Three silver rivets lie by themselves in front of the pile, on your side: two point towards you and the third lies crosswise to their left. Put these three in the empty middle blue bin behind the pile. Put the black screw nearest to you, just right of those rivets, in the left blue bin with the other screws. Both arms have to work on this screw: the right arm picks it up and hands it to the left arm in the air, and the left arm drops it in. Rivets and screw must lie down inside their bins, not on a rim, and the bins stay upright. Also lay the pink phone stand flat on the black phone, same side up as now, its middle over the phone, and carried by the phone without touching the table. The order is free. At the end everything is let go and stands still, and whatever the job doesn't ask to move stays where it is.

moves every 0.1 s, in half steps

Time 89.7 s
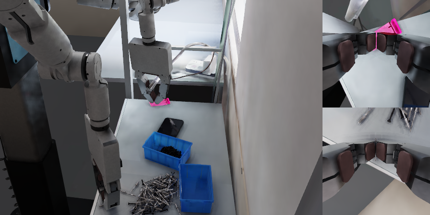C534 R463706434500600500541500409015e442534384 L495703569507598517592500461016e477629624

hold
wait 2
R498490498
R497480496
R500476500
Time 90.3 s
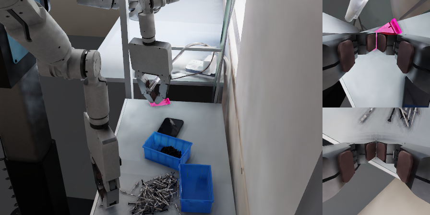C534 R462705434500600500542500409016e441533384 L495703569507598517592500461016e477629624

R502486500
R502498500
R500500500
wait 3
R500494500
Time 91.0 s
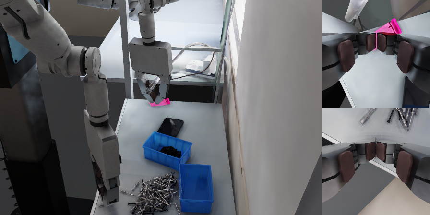C534 R462703434500600500542500409015e440532383 L495703569507598517592500461016e477629624

R500488500
R498484512
R496480525
R498488516e493484519
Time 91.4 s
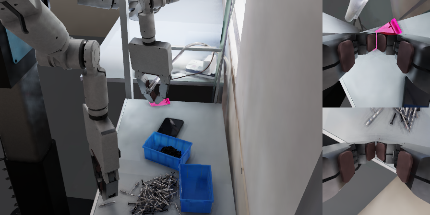C534 R461699437499600500541500409015e439530384 L495703569507598517592500461016e477629624

R501496504e496490513
hold
hold
hold
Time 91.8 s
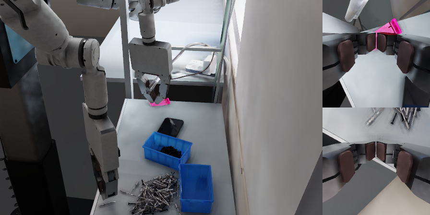C534 R461699437500600500541500409015e439529385 L495703569507598517592500461016e477629624

R500490498500502500512
R502480498500502500512
R506492489500502498512
R509506480500502498508
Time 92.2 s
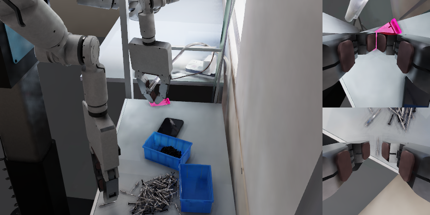C534 R462697435500600500540499408035e438528384 L495703569507598517592500461016e477629624

R504516485
R500520498e507502517
R498512500e503498518
R500504498
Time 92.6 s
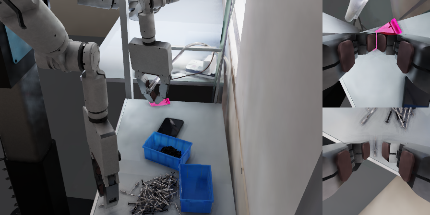C534 R462700434500600500540500408035e438528385 L495703569507598517592500461016e477629624

hold
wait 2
R498510502500502500493
R497518505500504500493
R496520501500502500495
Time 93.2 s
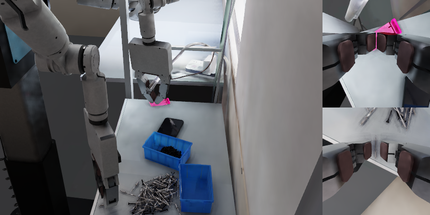C534 R462702434501600500538500408029e439529387 L495703569507598517592500461016e477629624

R498518498
R498512498
R500508500
R500506500500500500496e501494518
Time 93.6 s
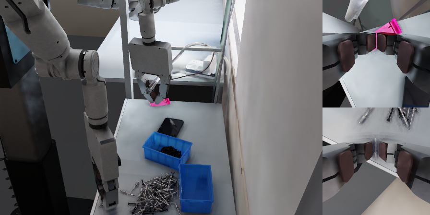C534 R462705434501600500538500408024e440530388 L495703569507598517592500461016e477629624

Re499492518
R500502498
hold
R500502500500500500495
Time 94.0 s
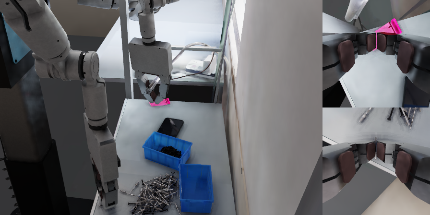C534 R462706434500600500538500408019e440529390 L495703569507598517592500461016e477629624

R500504500500500500494
hold
R500504502
Re500496512
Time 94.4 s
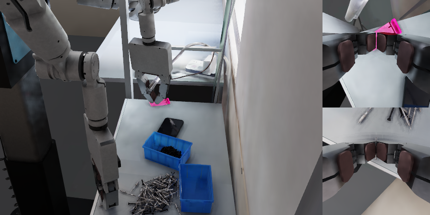C534 R462706434501600500538499408013e440529390 L495703569507598517592500461016e477629624

Re498494512
hold
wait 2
R500498500
R500492500
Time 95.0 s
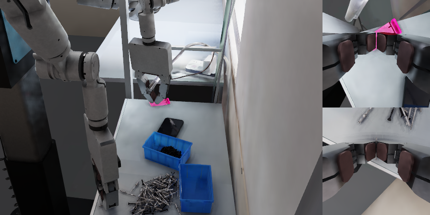C534 R462706434501600500538499408013e440529392 L495703569507598517592500461016e477629624

R500488500
R496476513
R491466524
R496478517
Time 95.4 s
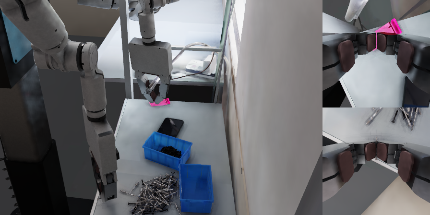C534 R461702437500600500538500408013e438526392 L495703569507598517592500461016e477629624

R501494504
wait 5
L500502500
hold
hold
hold
L499506490
L495508479
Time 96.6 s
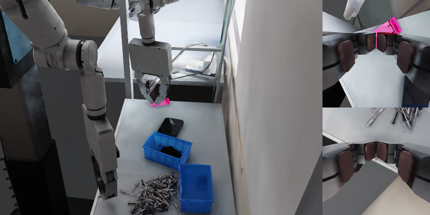C534 R461701438501600500539499408013e438526392 L495703567507598516592500460016e477629623

L494506475
L496502474
L494508460e503508463
L494502475
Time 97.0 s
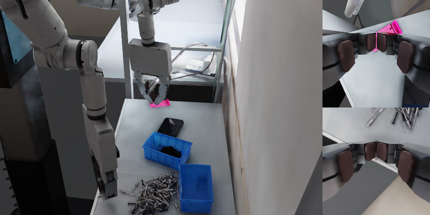C534 R461701438501600500539499408013e438526392 L495703565507598517592500461016e478629621

L493510451e502510457
L494504473
L496502484
L496500486
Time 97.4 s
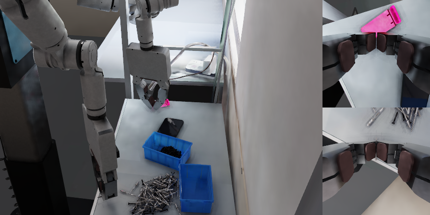C534 R461701438501600500539499408013e438526392 L494704559507598517592500460016e478630615

L498500488
L499500490
L499500490
L499502490
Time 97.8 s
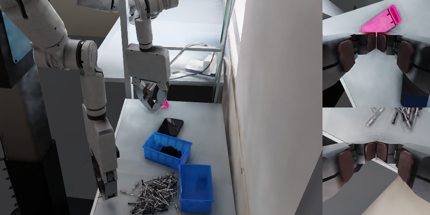C534 R461701438501600500539499408013e438526392 L493704557507598516592500460016e478630613

L499502492
L499500492
L499500494
L499500494
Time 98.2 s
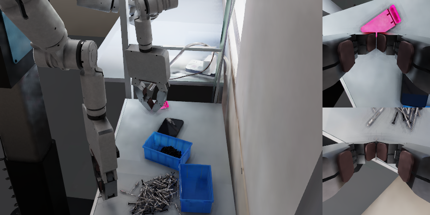C534 R461701438501600500539499408013e438526392 L493704556507598516592500460016e478630611

L499500494
L499500496
L497500496
L497502494
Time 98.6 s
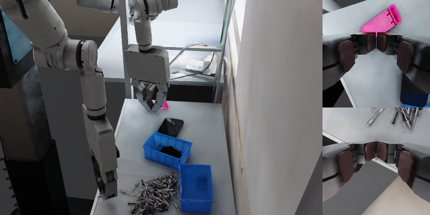C534 R461701438501600500539499408013e438526392 L492704555507598516592500460016e478630611

L499502494
L499500496
L499500496
L499500494e495508491
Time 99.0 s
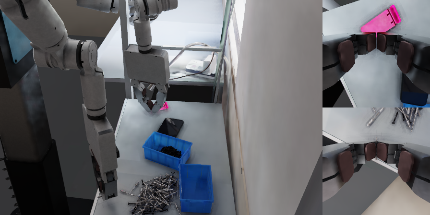C534 R461701438501600500539499408013e438526392 L492704554507598517592500460016e478630610

L499500494e495510491
L497502494
hold
hold
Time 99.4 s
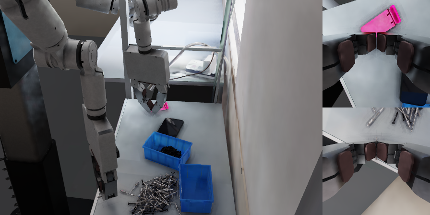C534 R461701438501600500539499408013e438526392 L492704553508598517592500461016e478631608

hold
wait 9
R506486501500502500500 L500486500500500500515
R514474502500504502500 L500474500500500500515
R537450505500508502500 L502462500500500500531
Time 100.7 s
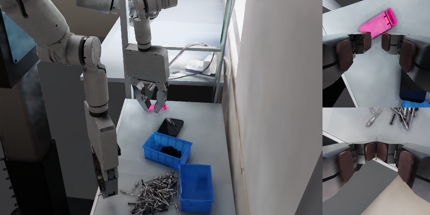C534 R463697437499600499537500407013e437525390 L492701554507598517592500460041e479629608

R558430508500512500500 L504450499500500500525
R589444511501518494500 L508466501500532500516
R611462512503524490500 L512486502500566500508
R619478513503524490500 L515494506500580500510
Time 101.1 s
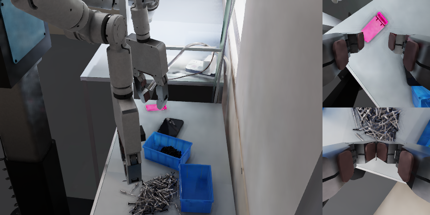C534 R484686439504600500523499403013e437526389 L493695553511598513573501432069e481624611

R619488511503524490500 L518498510500586500510
R619492511503524490500 L516502510500586500510
R621492511501522490500 L514504510500584500509
R615498509501522490500e535548519 L511512508500544498500
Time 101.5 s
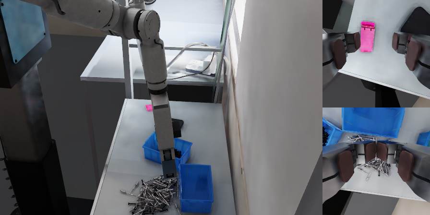C534 R510683441513599499505499400013e443533394 L497695554517599504520500402082e481621624

R611502512502524488500e535552515 L507520509500506498500e485524510
R574530509503514493500 L502512502e489526496
R543556506502506498500 L498504498
R520568501
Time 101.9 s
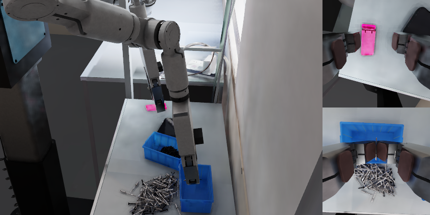C534 R525691442517599499495500400013e449543397 L497697555517598504518500402082e480624625

R508574499
R504558499e521550493
R500540500e516542487
R497522505
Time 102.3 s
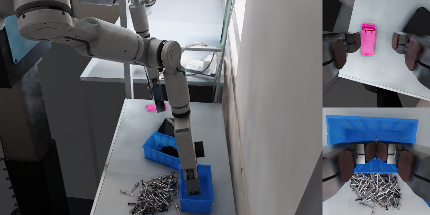C534 R526701443517598499495500400013e453551397 L497697555517598504518500402082e480624625

R498506500 Le497508494
Le497508494
hold
hold
hold
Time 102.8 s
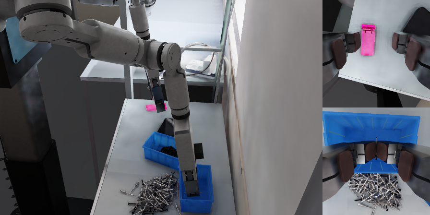C534 R525703442517599499495500400013e453552397 L498697555518598504518500402082e479625625

R500498500500500500511 L494502513500492500495
R500498500500500500511 L490502526500484500495
R500496500500500500507 L492502525500486502500
R500494500 L493502521500488500500
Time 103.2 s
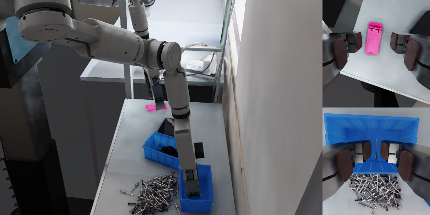C534 R525702442517599499495500400028e453552397 L496697559517598505526500403076e478626626

R498482500 L496512511500492500496
R496470501e496494484 L498524502
R488440502e487476478 L500520500
R480414503 L500514502
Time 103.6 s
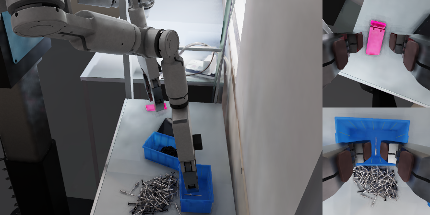C534 R524695442517599499495500400029e452549394 L495700560517598505530500404070e477628628

R446426504501508510505 L500510500500502500495
R410450505503516518500 L498508500500500500495
R392476508503520520500 L500504502
R386494507503522522500 L500504502
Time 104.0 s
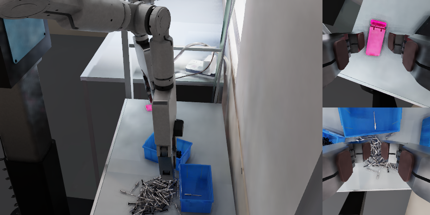C534 R506683444506600499484500401032e447540391 L495702560516599505529500404064e476628628

R384506507502520514500e486482472 L500502500500500500491e495512495
R384514507501520504500e475470469 L500502500500500500491e495512495
R392524506500518500500 L498502498500500500491
R403532502498518500505 L500502500500500500492
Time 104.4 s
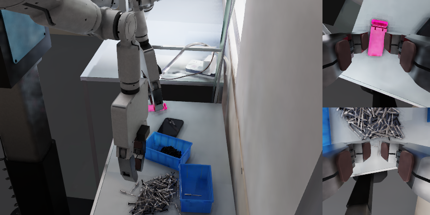C534 R479688446499600500465500406034e443534387 L495703560516598505530500405046e475630628

R437550497498510500505 L500502500
R469564498
R484552498
R493538497
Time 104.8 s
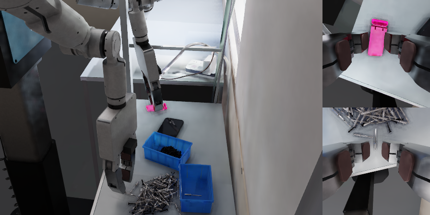C534 R473699445500600500463500407036e444535389 L495703560516598506530500405046e475630628

R498520498
R498504498
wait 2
L500502500
hold
L500504500
hold
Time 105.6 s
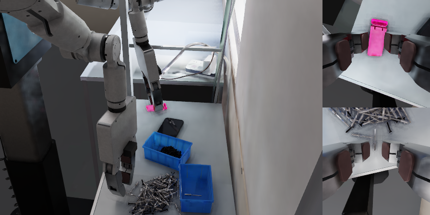C534 R472700445499600500463499407036e445536390 L495703560516598505530500404046e475630628

hold
L500504500
L500504500
L500500500
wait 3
R497512505500504500493
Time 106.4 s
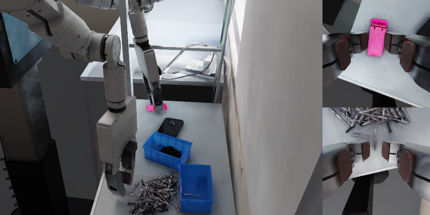C534 R472700445500600500462499407033e445537390 L495704560517598505530500404046e475631628

R495522507500506500493
R496520503500504500495
R498518500
R498512498
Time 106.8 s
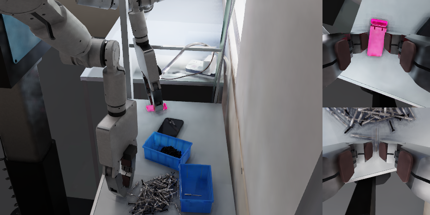C534 R472704446500600500460500408024e446538392 L495704560517598505530500404046e475631628

R500508498
R500506500500500500496
R500504500
R500502500
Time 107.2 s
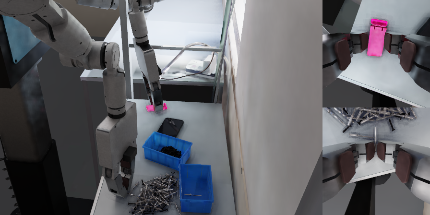C534 R472705446500600500460500408020e446539392 L495704560517598505530500404046e475631628

R500502500
R500504500500500500494
R500504500500500500494
R500504500
hold
